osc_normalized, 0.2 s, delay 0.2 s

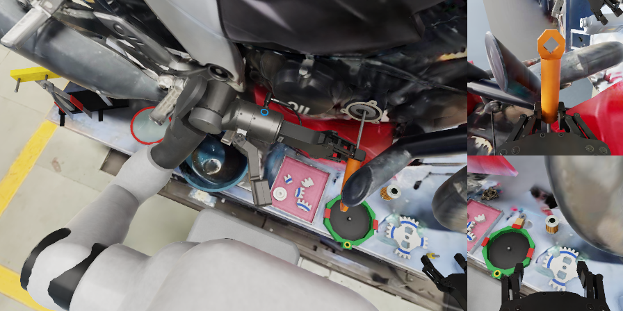R 262 -417 205, 73 36 -58, 43 -90 -2, 72. L 319 -98 439, 5 -100 -6, 7 6 -100, 20. Camera 106 39 904, 28 12 -95, 38 -92 0

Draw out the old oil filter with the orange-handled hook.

[0.000, 0.000, 0.000, 0.000, 0.000, 0.000, -1.00, -0.066, 0.001, -0.001, 0.000, 0.000, 0.000, 1.00]
